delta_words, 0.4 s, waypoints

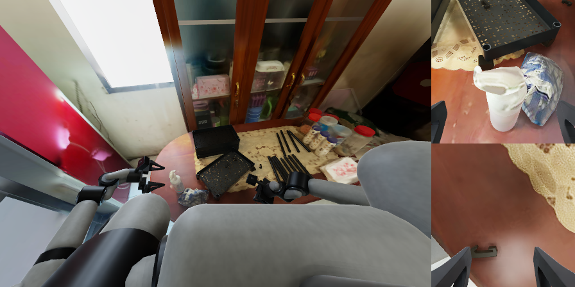R 204 613 236, -32 93 16, 45 1 89, 50. L -255 518 288, 83 50 25, 29 0 -96, 89. Base. Camera 691, 0 72 70, 100 0 0

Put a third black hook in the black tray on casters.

R right 16 down 24 near 37 tipnear 1 open 1 L right 0 tipaway 0 B500500500
